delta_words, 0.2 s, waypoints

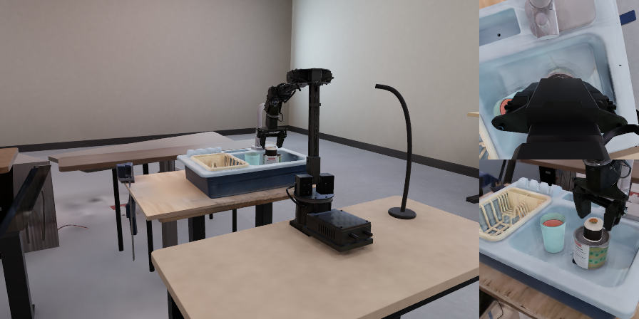R 105 232 1194, -4 99 15, 98 1 18, 45. Camera 326, 0 23 97, 100 0 0

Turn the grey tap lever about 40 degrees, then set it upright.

R left 7 up 23 away 17 tipaway 12 ccw 5 tipleft 3 close 17
